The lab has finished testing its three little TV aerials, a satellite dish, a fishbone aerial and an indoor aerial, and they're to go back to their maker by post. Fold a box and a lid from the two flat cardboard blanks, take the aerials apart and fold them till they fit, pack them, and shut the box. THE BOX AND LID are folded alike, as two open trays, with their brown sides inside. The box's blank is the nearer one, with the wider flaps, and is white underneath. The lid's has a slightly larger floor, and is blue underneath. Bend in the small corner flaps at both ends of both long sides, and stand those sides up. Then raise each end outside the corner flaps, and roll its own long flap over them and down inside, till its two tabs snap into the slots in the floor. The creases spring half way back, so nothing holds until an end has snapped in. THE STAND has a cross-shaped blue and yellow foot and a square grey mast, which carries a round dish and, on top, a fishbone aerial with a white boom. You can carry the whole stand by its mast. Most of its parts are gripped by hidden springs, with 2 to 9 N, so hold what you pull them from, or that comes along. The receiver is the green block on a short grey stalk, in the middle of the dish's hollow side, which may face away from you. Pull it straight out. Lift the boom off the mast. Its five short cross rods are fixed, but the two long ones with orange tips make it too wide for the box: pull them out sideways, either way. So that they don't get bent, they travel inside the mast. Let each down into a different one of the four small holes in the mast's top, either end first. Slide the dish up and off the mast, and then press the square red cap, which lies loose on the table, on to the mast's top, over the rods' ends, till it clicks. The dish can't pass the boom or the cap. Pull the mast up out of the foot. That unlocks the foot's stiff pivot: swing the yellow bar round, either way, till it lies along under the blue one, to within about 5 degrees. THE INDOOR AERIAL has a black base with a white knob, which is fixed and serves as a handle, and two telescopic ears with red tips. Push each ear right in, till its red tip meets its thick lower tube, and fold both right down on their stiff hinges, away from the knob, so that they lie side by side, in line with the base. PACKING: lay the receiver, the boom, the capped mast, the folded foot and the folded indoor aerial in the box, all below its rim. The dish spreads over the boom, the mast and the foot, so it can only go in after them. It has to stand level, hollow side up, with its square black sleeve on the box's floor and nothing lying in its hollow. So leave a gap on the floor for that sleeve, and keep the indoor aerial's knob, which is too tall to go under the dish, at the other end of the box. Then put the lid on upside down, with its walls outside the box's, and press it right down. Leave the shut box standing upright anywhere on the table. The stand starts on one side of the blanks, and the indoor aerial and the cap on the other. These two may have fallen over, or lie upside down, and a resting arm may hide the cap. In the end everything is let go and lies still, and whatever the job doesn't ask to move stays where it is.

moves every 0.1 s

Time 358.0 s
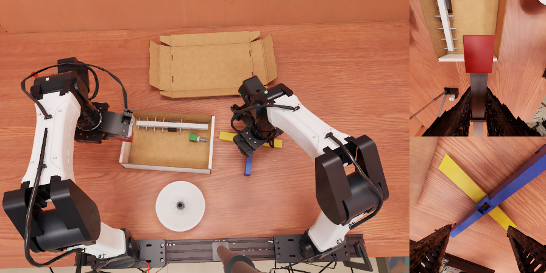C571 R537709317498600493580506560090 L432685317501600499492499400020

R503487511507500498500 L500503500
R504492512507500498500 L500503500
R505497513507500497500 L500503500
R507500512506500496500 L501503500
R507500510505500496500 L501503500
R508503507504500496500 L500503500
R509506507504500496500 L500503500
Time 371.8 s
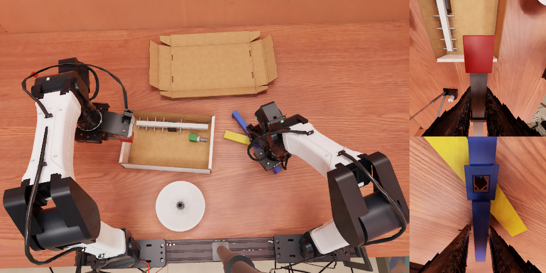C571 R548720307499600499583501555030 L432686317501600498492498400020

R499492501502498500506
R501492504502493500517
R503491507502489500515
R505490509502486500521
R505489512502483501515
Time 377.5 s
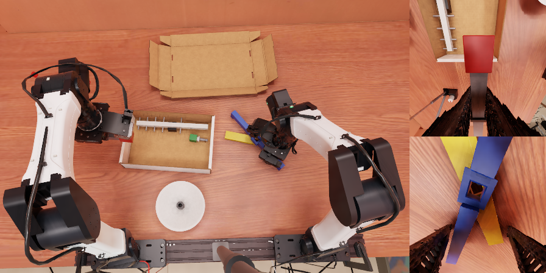C571 R554721316499600498551502586090 L432686317501600498492498400020

R501503497
hold
hold
hold
R501501499500500500460
R501500499500500500460
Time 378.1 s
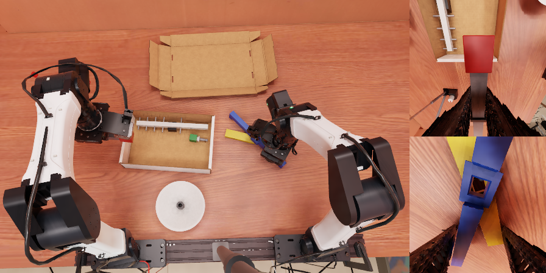C571 R554722316500600498551501586061 L432686317501600498492498400020

R500500499500500500460
R499500498500500500460
R498500498500500501460
R498500498499500501474
R498500498499500501474
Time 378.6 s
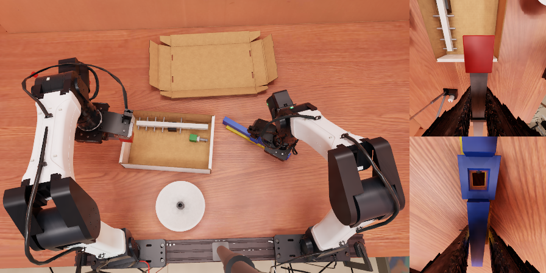C571 R554722316501600499551501586026 L432686317501600498492498400020

R498500498499500501474
R498500498
R498500498
R498500498
R498500498
R498500498
R498500498
R498500499
R498500499
R498500499
R498500499
R498500499
R498500499
R498500499
R498500500
hold
R498500499
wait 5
R499483499
R499467499
R499451503
R498440517509500500490
R491436522512499501490
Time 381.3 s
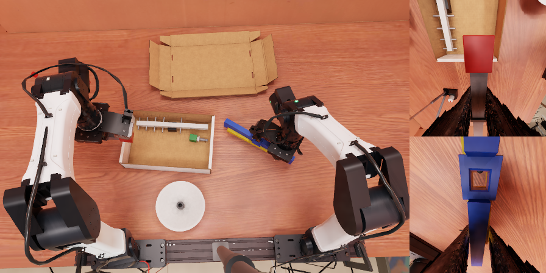C571 R554711311500599490551508585026 L432686317501600498492498400020

R487438518511498501490
R474454513509495500490
R462467511509492500490
R461477508508492500490
R461483506507493500490
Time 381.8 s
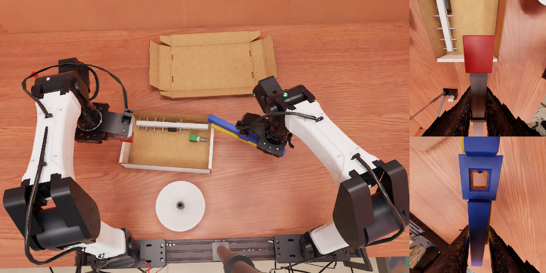C571 R544699311500600494543506590026 L432686317501600498492498400020

R460487506506493500490
R461489505505493500490
R460489505505493500490
R458489505505493500490
R458489505505493500490
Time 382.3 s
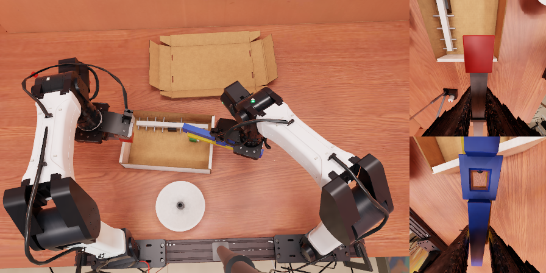C571 R527698309501600495529505596026 L432686317501600498492498400020

R458490504505493500490
R457490504505493500490
R458489505506493500490
R457489504506493501490
R456489504506492501490
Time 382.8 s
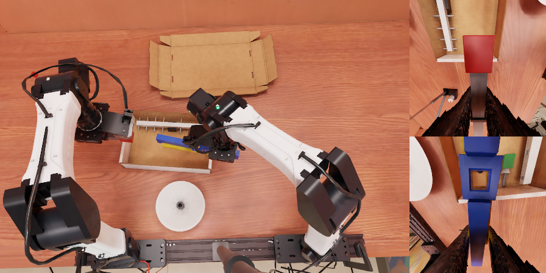C571 R510698307502600495517505598026 L432686317501600498492498400020

R458489504505492501490
R459490504505492500490
R461490504505493501490
R464490505506494501490
R469490505506495501490
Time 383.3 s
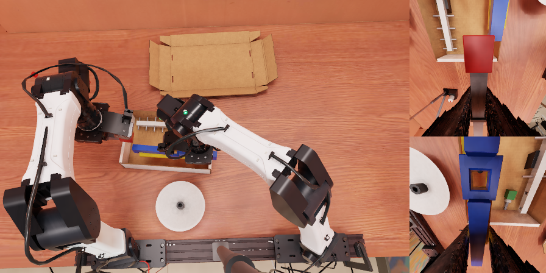C571 R496698305502600495505505600026 L432686317501600498492498400020

R479490506506497501490
R486496507506498501490
R489499507505499501490
R490501507505499501490
R489502507505499501490
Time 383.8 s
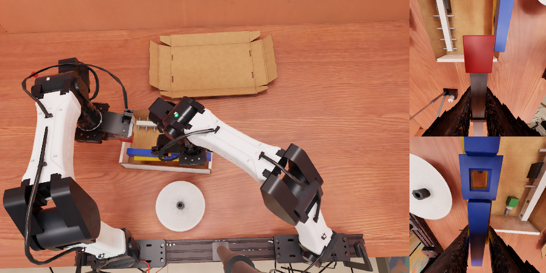C571 R493699305503600494502506600026 L432686317501600498492498400020

R488501507506499501490
R489502506505499501490
R489503506505499501490
R490502507505499501490
R492500506505499501490
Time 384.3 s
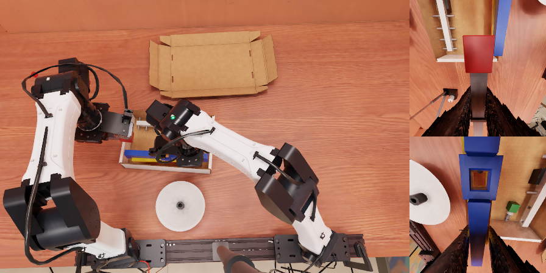C571 R491702305503600495501505600026 L432686317501600498492498400020

R493498506505499501490
R494496506505499501490
R495496506505499500490
R495496506505499500490
R495496506505499500490
R495496506505499500490
R495496506505500501490
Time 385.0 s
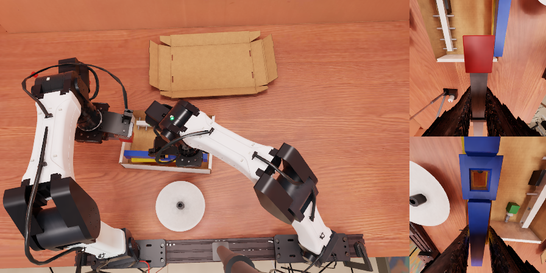C571 R490702305503600495501505600026 L432686317501600498492498400020

R495496506505500501490
R496496506504500501490
R497496505503500501490
R497496504503500501490
R497496504503500501490
R497496504503501501490
R497496504503500501490
R497496504503500501490
R497496504
R497496504
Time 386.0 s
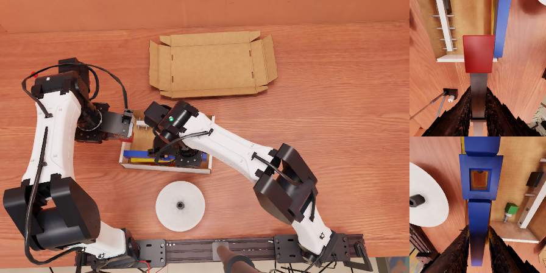C571 R490702305503600497500503600026 L432686317501600498492498400020

R497496504
R498496504
R498496503
R498496503
R498496502
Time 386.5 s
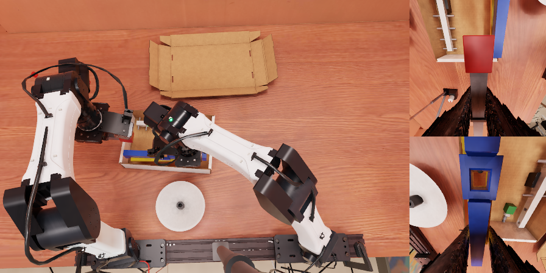C571 R489702306503600498500502600026 L432686317501600498492498400020

R498496502
R498496502
R496499505
R494501507
R493503508
R496504506
R497505506501501501490
R497505508
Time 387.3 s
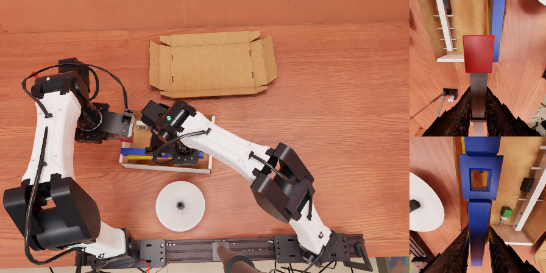C571 R487703307501600500500500600026 L432686317501600498492498400020

R497506508
R499507507
R499505507
R500502506
R500500506
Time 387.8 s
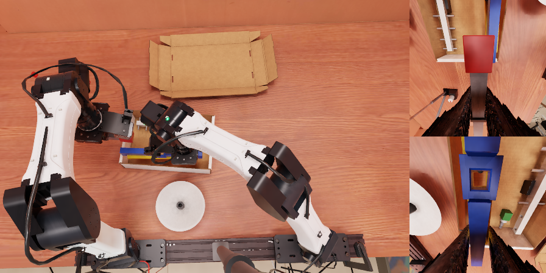C571 R486705308501600500500500600026 L432686317501600498492498400020

R500500506
R500500505
R500500505
R500501505
R501501505
R501501505
R501501505
R501501505
R501501505
R501501505
R501500505
R501501505
R501500503
R501501503
R501501503
R501501503
R501501503
R500501503
R500500503
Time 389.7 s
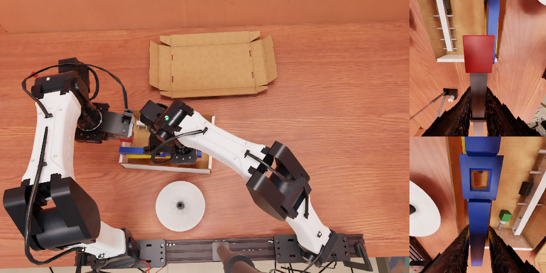C571 R486705308501600500500500600026 L432686317501600498492498400020

R501500502
R501499502
R502500501
R503504502
R504509503
R506516502
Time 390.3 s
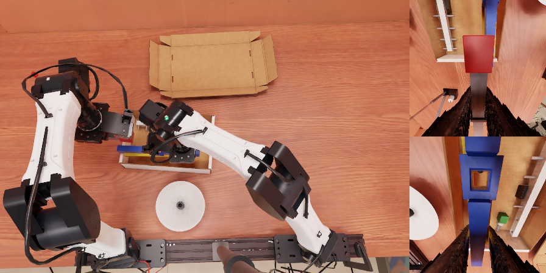C571 R484705310499600502500498600026 L432686317501600498492498400020

R510523500
R512529498498500497490
R512530497497500496490
R512526496497500496490
R513527495496500495490
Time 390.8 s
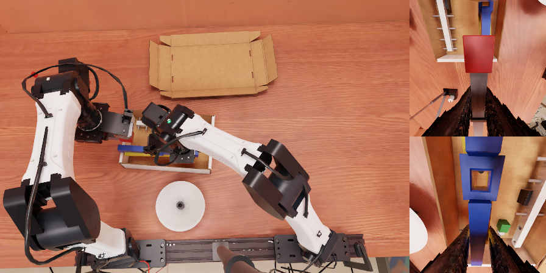C571 R483711311495600503500497600026 L432686317501600498492498400020

R514528494496500494490
R516529493496500493490
R517528493496501493490
R517528493496501493490
R517529492496501493490
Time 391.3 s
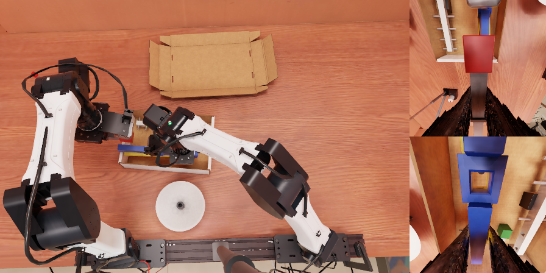C571 R482714311494600503500496600026 L432686317501600498492498400020

R518530492496500492490
R518528492496500492490
R519526492496500492490
R519523492496501492490
R519522492496501491490
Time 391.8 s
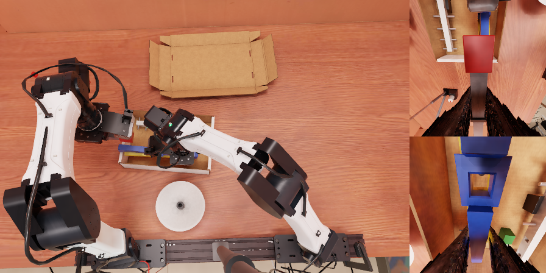C571 R482716311493600504500496600026 L432686317501600498492498400020

R519521492496500491490
R519521492496500492490
R519520493496500492490
R519520492496500492490
R519520492496500492490
R519520492496500492490
R519520492496500492490
R519520492496500492490
R518518493497500492490
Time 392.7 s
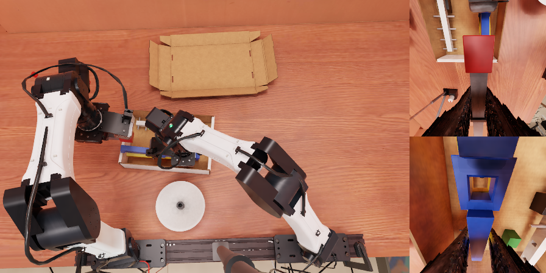C571 R483718311494600502500498600026 L432686317501600498492498400020

R514513496498500494490
R513511496498500494490
R513511496498500494490
R513505496498500494490
R514498496498500494490
R516494496498500494490
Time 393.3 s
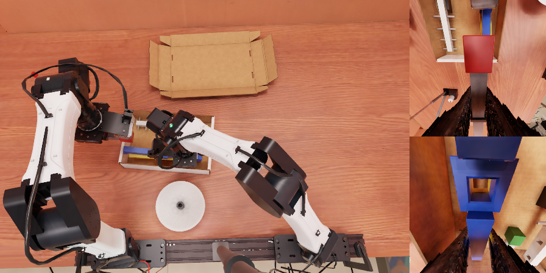C571 R486719309499600500500500600026 L432686317501600498492498400020

R513490499500500497490
R504489502
R501488502
R501488502
R500488502
R500488502
R500488502
R500488502
R500488502
R499489501
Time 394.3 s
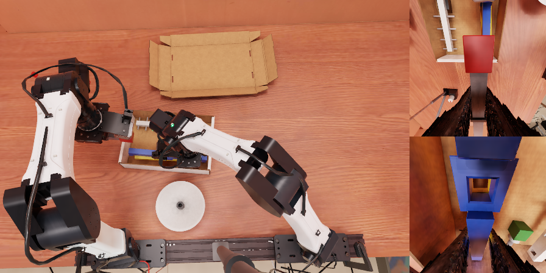C571 R489719309503600500501500600026 L432686317501600498492498400020

R497489501501500503490
R495489501501500503490
R495489501502500503490
R494489502502500504490
R493488502502500504490
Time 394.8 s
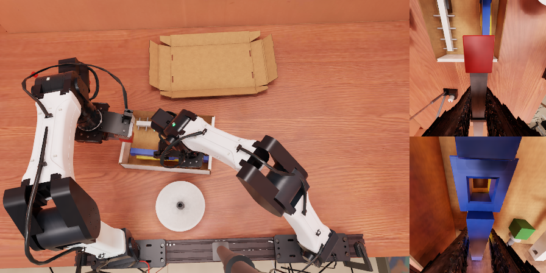C571 R490719309504600499501501600026 L432686317501600498492498400020

R493488502502500504490
R493488502502500504490
R493488502502500504490
R493488502502500504490
R493488502502500504490
R493489502502500504490
R494490501501500503490
R495494500
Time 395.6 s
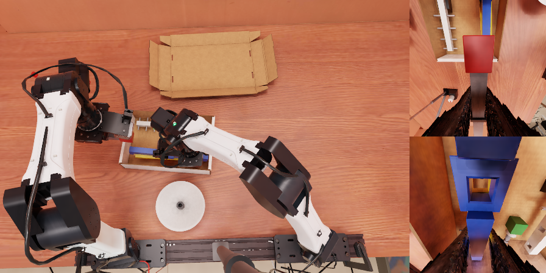C571 R490717309502600500501500600026 L432686317501600498492498400020

R495497500
R494497501
R494497501
R495500501500500500490
R495502501500500498490
R494505501501500496490
R492508503501500495490
R492513503501500494490
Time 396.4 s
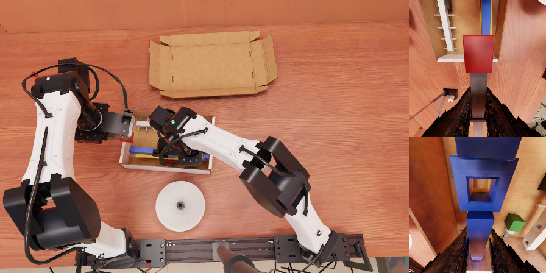C571 R491716310505600500501500600026 L432686317501600498492498400020

R493518502500500493490
R493518500500500493490
R492517500501500493490
R491513499501500495490
R491511499501500497490
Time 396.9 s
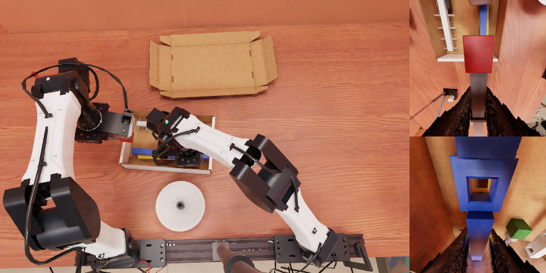C571 R491720310513599499501501600026 L432686317501600498492498400020

R492509499
R492509499
R492509499
R492509498
R492509498
R492509498
R492509498
R492509498
R494508498
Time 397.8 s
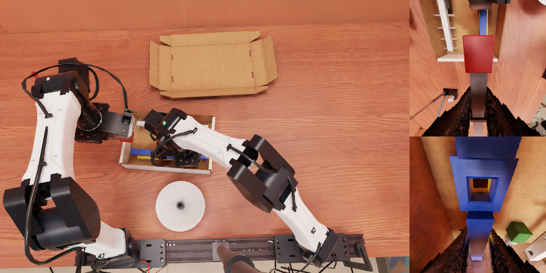C571 R490720310514599500501499600026 L432686317501600498492498400020

R496506499
R497505499
R498505499
R498505498
R498505498
R498505498
R498505498
R498505498
R498504498
R498504498
R499501496500499500490
R500498494501498500490
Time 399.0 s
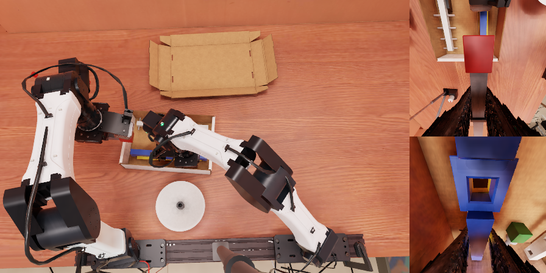C571 R490721310516599501501499600026 L432686317501600498492498400020

R501498494
R502498495
R503498495
R502498495
R502498495
R502498495499500501514
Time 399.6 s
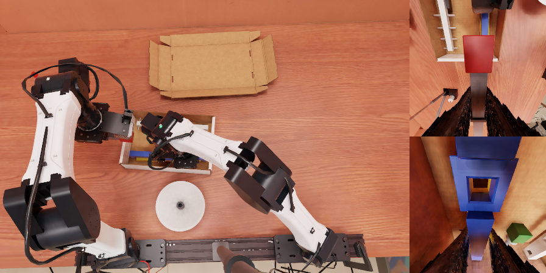C571 R489721310516599503499497600026 L432686317501600498492498400020

R503498496499500501511
R503498496499500500509
R505498496
R505498496
R505498496
R503484498501500503500
R500469499504500506500
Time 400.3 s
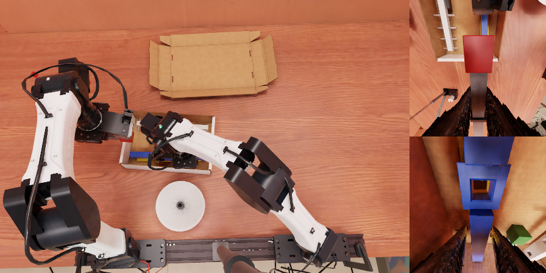C571 R489720310515599503499497600036 L432686317501600498492498400020

R498456501506500509500
R495444503508500512500
R495440504509500513500
R496443504508500512500
R517449499501505516500
